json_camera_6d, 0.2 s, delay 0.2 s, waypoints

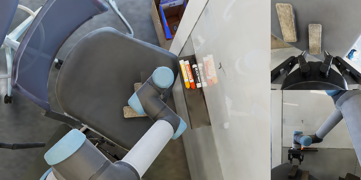R 105 -21 1402, 2 9 100, -9 -99 9, 66. Camera 1410, 0 -14 -99
{"arm": {"position": [0.105, -0.021, 1.402], "rotation": [-0.996, 0.091, 0.010, -0.089, -0.992, 0.092], "gripper": 0.066}}

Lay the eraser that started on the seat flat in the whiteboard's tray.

{"arm": {"position": [0.105, -0.017, 1.427], "rotation": [-0.995, 0.097, 0.008, -0.096, -0.990, 0.102], "gripper": 0.062}}
